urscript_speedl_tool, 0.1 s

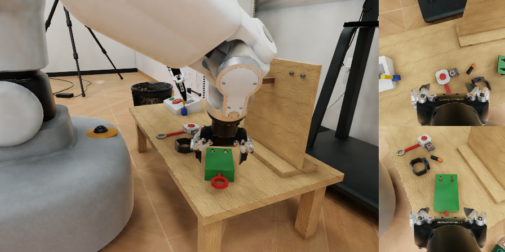R 72 284 503, 4 86 50, 100 1 -8, 85. L -17 205 803, 31 95 5, 16 0 -99, 88. Camera 559, 0 36 93, 100 0 0

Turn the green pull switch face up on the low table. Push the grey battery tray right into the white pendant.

speedl(in_tool([0.000, 0.000, 0.000, 0.00, 0.00, 0.00]), a=5) # right
rq_move(39) # right
speedl(in_tool([-0.026, 0.043, 0.218, 0.30, 0.17, -1.03]), a=5) # left
rq_move(1) # left
